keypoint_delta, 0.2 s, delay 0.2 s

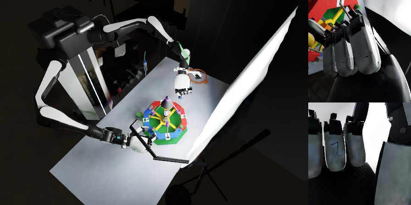R -20 884 367, 63 -2 78, -78 -3 62, 33, tips 39 97 68, 40 40 73, 23 74 8, 39 72 -5, 53 72 -17. L 180 864 626, -23 97 2, -15 -2 -99, 14, tips 31 -93 69, 31 -52 72, 20 -74 9, 32 -73 -5, 47 -73 -20. Camera 1024, 0 84 54, 100 0 0

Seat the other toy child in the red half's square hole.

R500500500504501496496500503i500500500 L478496465508502532515501501t500500500r500500500
